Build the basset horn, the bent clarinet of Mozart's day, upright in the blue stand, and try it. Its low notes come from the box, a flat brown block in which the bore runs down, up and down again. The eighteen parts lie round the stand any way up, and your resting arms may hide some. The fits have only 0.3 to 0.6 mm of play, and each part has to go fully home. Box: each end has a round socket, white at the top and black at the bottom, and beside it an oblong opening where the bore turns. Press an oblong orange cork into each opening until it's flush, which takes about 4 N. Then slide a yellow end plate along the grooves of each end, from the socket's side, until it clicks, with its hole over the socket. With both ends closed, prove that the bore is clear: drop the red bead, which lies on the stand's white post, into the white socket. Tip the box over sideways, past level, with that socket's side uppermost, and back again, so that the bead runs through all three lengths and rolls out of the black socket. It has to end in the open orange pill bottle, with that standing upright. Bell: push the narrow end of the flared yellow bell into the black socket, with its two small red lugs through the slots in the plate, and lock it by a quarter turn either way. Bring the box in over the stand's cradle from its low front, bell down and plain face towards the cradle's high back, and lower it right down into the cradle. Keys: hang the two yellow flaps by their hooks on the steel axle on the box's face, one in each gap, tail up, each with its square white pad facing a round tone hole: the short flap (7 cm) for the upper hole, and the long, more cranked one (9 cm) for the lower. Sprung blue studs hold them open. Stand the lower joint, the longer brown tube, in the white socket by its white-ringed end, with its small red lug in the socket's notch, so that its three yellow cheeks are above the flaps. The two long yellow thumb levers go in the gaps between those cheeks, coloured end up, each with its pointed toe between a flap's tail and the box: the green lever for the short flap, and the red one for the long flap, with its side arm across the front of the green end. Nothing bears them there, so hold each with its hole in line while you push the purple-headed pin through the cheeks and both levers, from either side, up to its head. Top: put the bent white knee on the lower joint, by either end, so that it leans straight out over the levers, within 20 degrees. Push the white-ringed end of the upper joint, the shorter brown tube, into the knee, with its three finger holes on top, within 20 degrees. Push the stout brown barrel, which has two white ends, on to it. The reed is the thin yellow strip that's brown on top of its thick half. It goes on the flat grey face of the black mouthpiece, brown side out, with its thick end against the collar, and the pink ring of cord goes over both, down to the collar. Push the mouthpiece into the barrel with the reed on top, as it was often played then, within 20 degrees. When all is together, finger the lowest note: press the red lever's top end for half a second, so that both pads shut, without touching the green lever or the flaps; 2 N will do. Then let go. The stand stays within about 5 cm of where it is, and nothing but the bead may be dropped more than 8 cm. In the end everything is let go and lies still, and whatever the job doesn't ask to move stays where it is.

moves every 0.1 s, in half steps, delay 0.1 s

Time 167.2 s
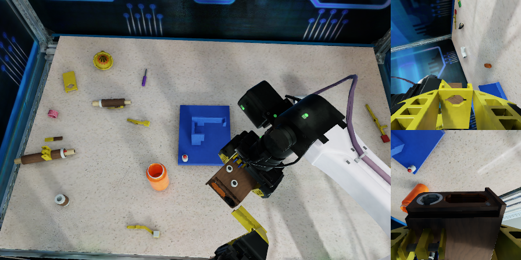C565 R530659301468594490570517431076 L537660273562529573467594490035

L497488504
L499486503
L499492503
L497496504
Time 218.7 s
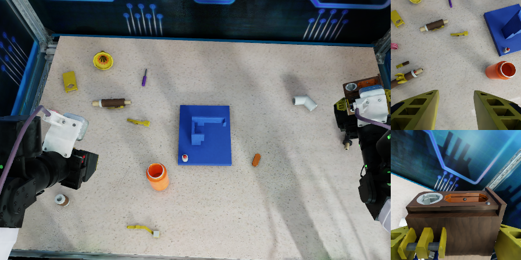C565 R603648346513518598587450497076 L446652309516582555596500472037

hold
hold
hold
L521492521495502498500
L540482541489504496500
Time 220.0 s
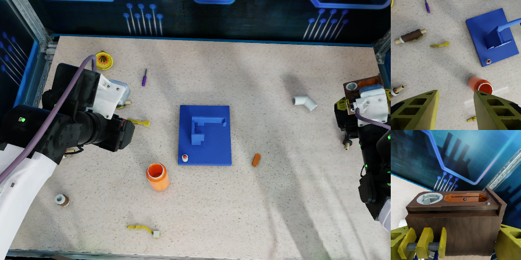C565 R603648346513517598587450497076 L465650325521589541594493466037

L573490540494496501500
L574494538494496501500
L574500533494496501500
L577504532496496500500
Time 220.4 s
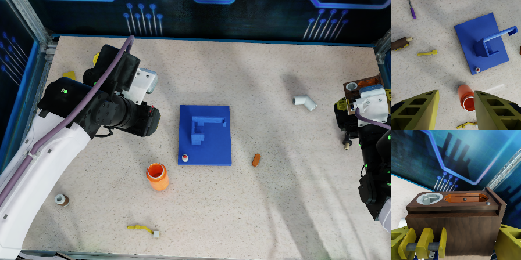C565 R603648346513517598587450497076 L478652331521591535593492465037

L576506528496496502500
L578510524496498502500
L579512522495496503500
L578514518495496503500
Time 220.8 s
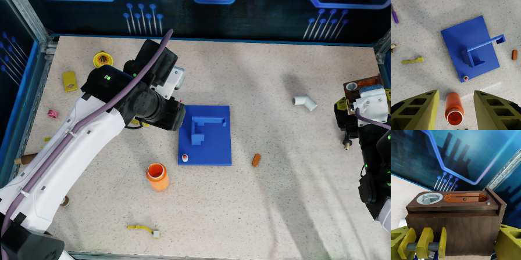C565 R603648346513517598587450497076 L491655335521593531593492464037

L579518513495496504500
L579522508495496504500
L576524506497496504500
L576528501498496505500
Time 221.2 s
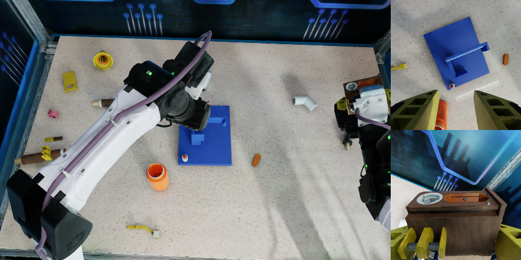C565 R603648346513517598587450497076 L505660336520594528592492463037

L575530499498496505500
L577530498498498505500
L575534495498498505500
L571538490498496505500
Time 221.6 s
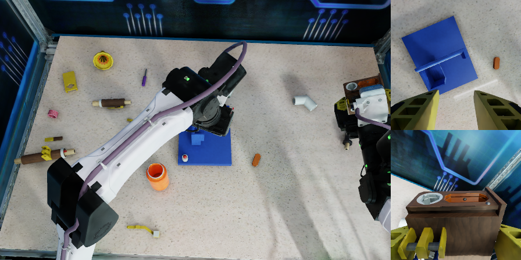C565 R603648346513517598587450497076 L518666335518595525592493461037

L569538487498496505500
L569540482499496507500
L568542480499498507500
L567544477499498507500
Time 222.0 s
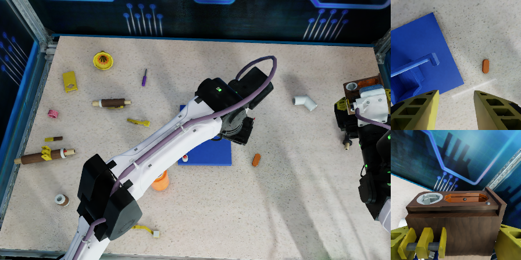C565 R603648346513517598587450497076 L530673332517596524592494460037

L563548474499496507500
L559550471499496507500
L555548471500496509500
L549546472502496508500
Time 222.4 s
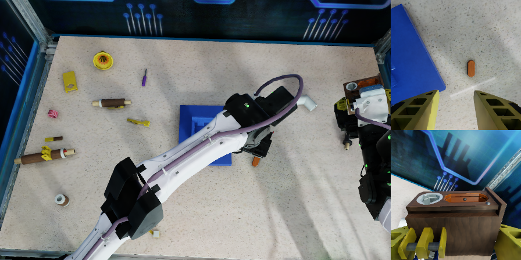C565 R603648346513517598587450497076 L541681327515596522591495459037

L538540477501496506500
L526534481501496506500
L524524491503496505500
L518516496504496503500
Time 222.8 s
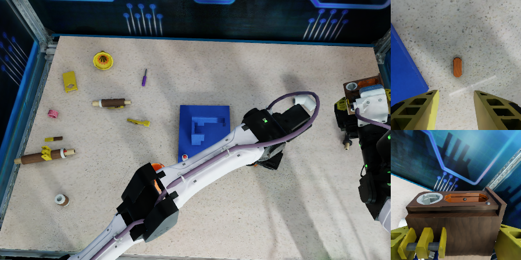C565 R603648346513517598587450497076 L547688323513597521591497459037

L510518497
L502522499
L498528501503498505500
L498530501
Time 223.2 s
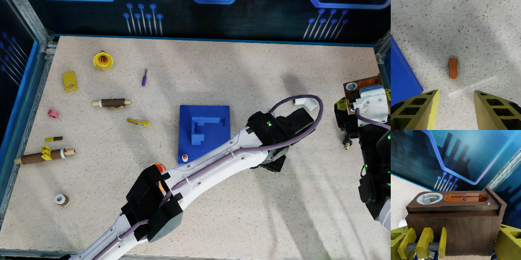C565 R603648346513517598587450497076 L549690322512597521591498459037

L504524503
L506522504
L509510505506498499500
L509504505505498497500
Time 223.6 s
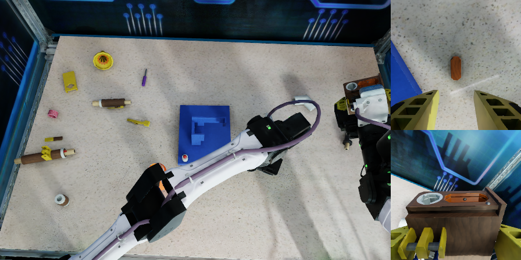C565 R603648346513517598587450497076 L548694321509598520591499460037

L507498505505498497500
L506500504
L505496502
L505494502
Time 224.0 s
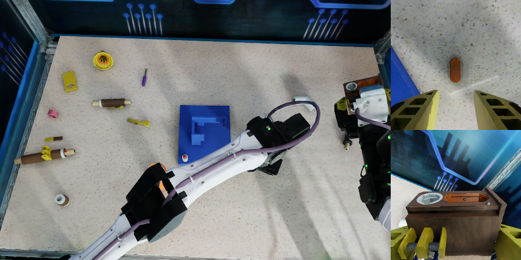C565 R603648346513517598587450497076 L548695322510597520592499460037

L504496503
L503496501
L501496502
hold
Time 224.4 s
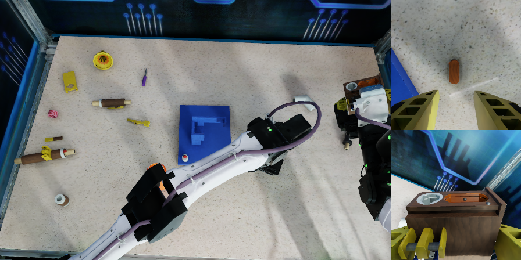C565 R603648346513517598587450497076 L549695322510597522592499460037

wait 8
L498508505
L499518512500498500500
L499526516
L501530520
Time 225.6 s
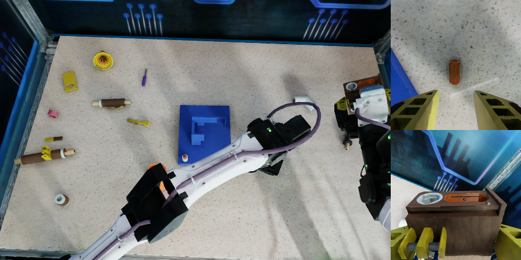C565 R603648346513517598587450497076 L549696322510597522592499460037

L502538517
L499546516
L495548513
L495550513498498505500
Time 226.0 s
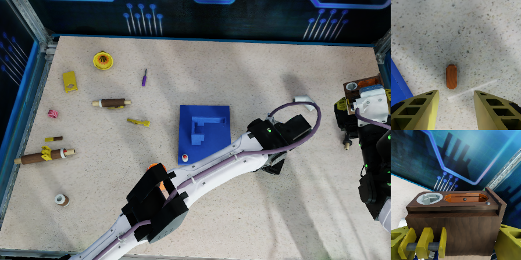C565 R603648346513517598587450497076 L550696323513596524592498460037

L494556514496498506500
L491556513496498506500
L491558513496498506500
L489560514496498506500
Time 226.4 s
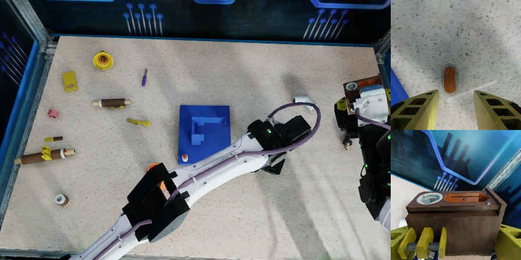C565 R603648346513517598587450497076 L551698323513596524592497460037

L492554515496498506500
L491550513496498506500
L488548512495498509500
L489542514496498506500
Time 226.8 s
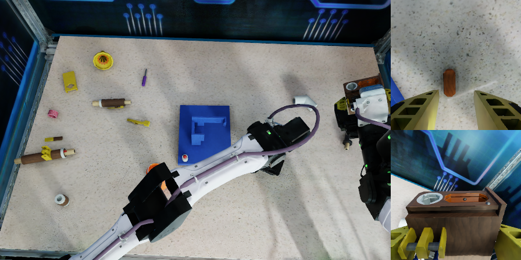C565 R603648346513517598587450497076 L551700324513596524592498460037

L489540514496498506500
L491536513498498505500
L493530512
L497516508
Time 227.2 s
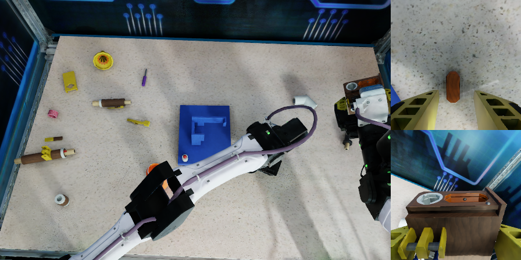C565 R603648346513517598587450497076 L550704324510597522592499461037

L502500504
L505492502
L505492502
L504492500
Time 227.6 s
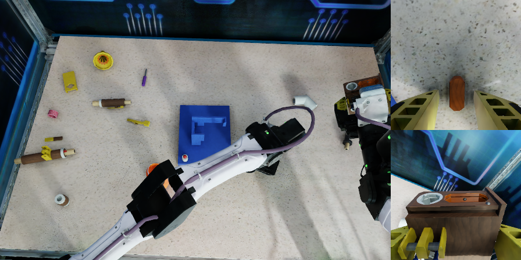C565 R603648346513517598587450497076 L549706325509597522592500462037

L504492500
L502494499
L502496499
L502496499
L502496499
L502496499
L502496499500502500463
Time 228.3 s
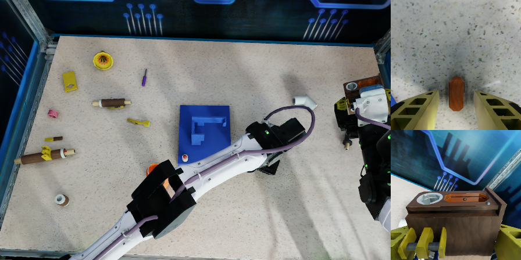C565 R603648346513517598587450497076 L549705325510597523592500462037

L502496499500502500463
L502496499500502500485
L499500498498500501486
L496502497498500501486
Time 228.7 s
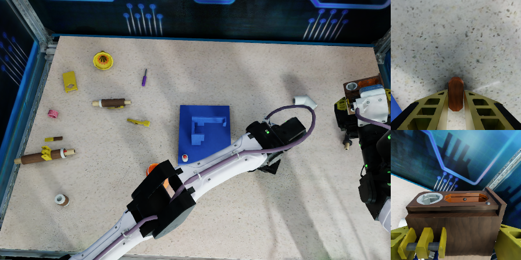C565 R603648346513517598587450497076 L550705326510597523592499461015

L496502497498500501486
L496504495
L496504495
L496504495
L496506495
L496504495
L496504495
L496504495
L496504495
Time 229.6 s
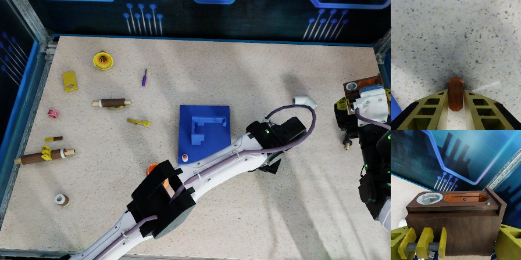C565 R603648346513517598587450497076 L550704326510597523592499461015

L498502496
hold
hold
hold
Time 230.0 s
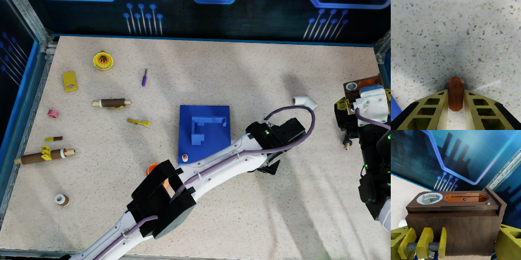C565 R603648346513517598587450497076 L549705325510597523592500461015

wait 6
R480496476500496500490 L501470497
R462492454500492500490 L502444495
R458492445500490500490 L505436496
R448502429500486500490 L501414502501504493490
R446526424494486501490 L490410503500506491490
R439548420487484500490 L483402502501510488490
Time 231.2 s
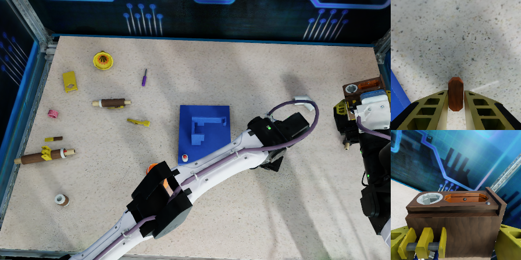C565 R598641340509511599587450498076 L550699325511597522592499461015

R436554422487482500490 L482380504505514482490
R437556424487480500490 L476368509507516477490
R440560427487480500490 L471378509507518477490
R437566433487478500490 L472392507507520477490
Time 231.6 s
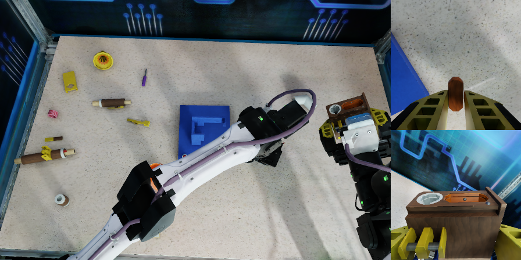C565 R587643328497511599586450509076 L547685325518596522589493455015

R432568437488476499490 L475402503509520478490
R433570444488476497490 L479406501510522475490
R432566451488476497490 L479400499516522473490
R430558456488476497490 L478394500518524469490
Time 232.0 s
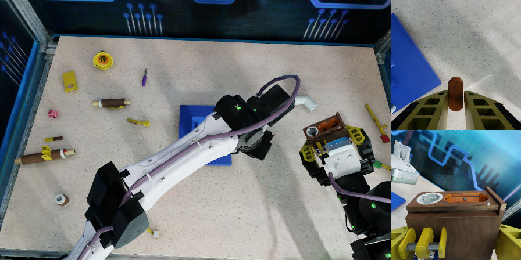C565 R574646319481512597584450523076 L540672324526594521585488448015

R431554462490476498490 L478394500520524468490
R429550472490478498490 L478394500522524467490
R427546482492478497490 L476400496525524468490
R425536492493480499490 L474406492523524469490
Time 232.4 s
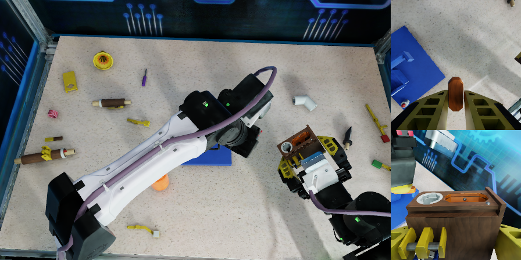C565 R561650314464515592578450538076 L533660322538589523578483440015

R423528502496482502490 L474410488526526470490
R420516510502484504490 L474410488527526469490
R425498514506486508490 L475416485528526471490
R433480517511490510490 L483426488528524471490
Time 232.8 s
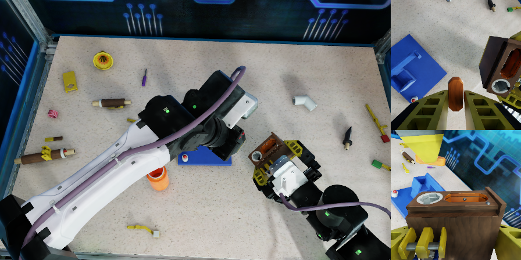C565 R547659313453525584568450553076 L525650319549583525569480431015

R442464519513494514490 L491438491527522474490
R451458519516496515490 L497450495526518476490
R461460516514498515490 L502456499523516478490
R477466511513500514490 L506460504519512480490
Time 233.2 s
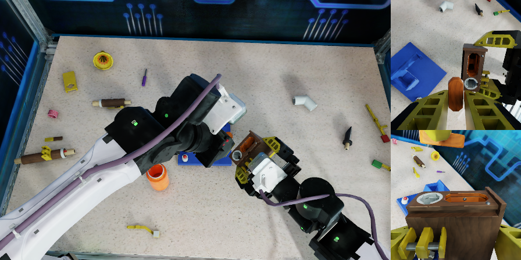C565 R537660316447524581565450557076 L521646315557577527562481424015

R479472508511500513490 L513466509516508483490
R481474507510502511490 L521474512515506484490
R478478506507500510490 L523480511513506485490
R478480506507500510490 L525482510511506486490
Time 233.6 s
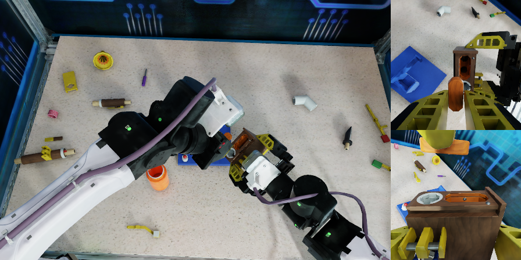C565 R534660317445522581564450558076 L520646315560575528559482421015

R481480507507502510490 L525482510512506488490
R481482507507500510490 L527482509512504488490
R487480504507502510490 L525486510510504489490
R493476503507502510490 L522484509508504489490
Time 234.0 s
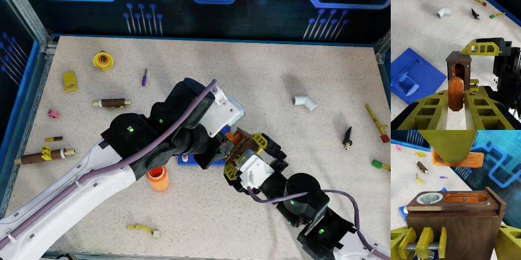C565 R531661318444522580564450558076 L521647316561574528559482421015

R494476501507502510490 L520480510508504489490
R496476502507502510490 L520480508508504489490
R496478502506502508490 L520480508508504489490
R496480500506502508490 L520480508508504489490
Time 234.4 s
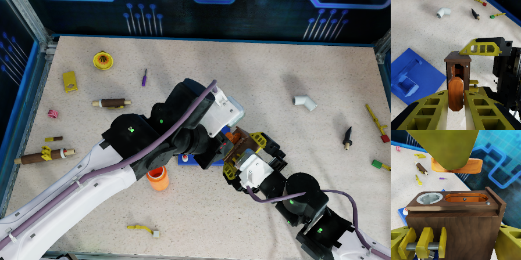C565 R531660318444521580564450558076 L521647316561574529559482421015

R497484499503502507490 L519484507507504492490
R500490500503502505490 L512488503505504493490
R501494502 L509494500
L506498499
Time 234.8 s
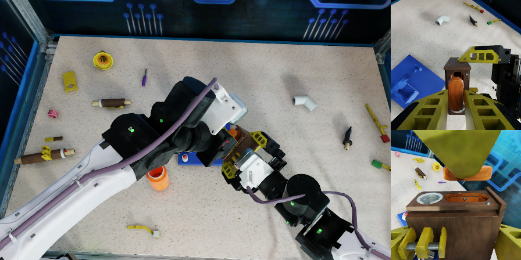C565 R530658318444517581566450557076 L523645317564570530557482420015

hold
L499504498
L499504498
L497504499
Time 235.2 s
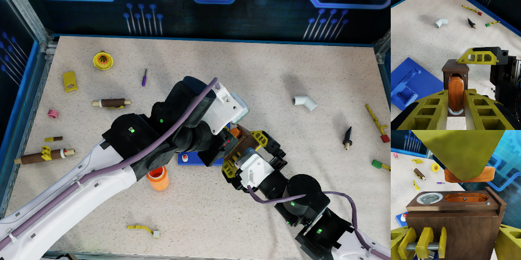C565 R530658318444517581566450556076 L524644317565569530556482419015

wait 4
L502504499
L504510498
L506514499
L509514500
L508508503
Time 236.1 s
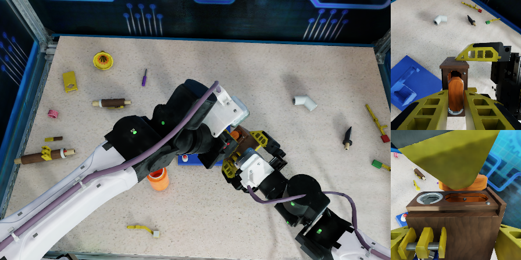C565 R530658318444517581566450556076 L524646316565570529556482419015

L507506505
L508504507
L506506508
L508508507
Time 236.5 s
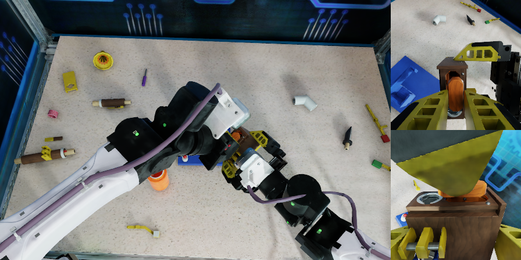C565 R530658318444517581566450556076 L525647316565570529555482418015

L506510508
L508508507
L509508509
L506508513
